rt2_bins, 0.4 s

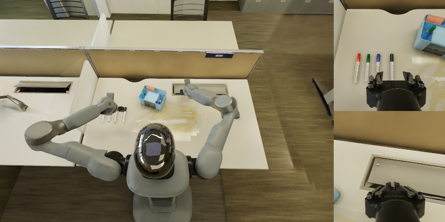R 729 -167 23, 55 10 -83, 18 -98 0, 9. L 463 323 146, 39 0 -92, 0 -100 0, 61. Camera -167 -44 1301, 48 1 -88, 2 -100 0

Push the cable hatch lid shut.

0 97 127 190 128 127 127 140 128 128 128 128 128 128 102
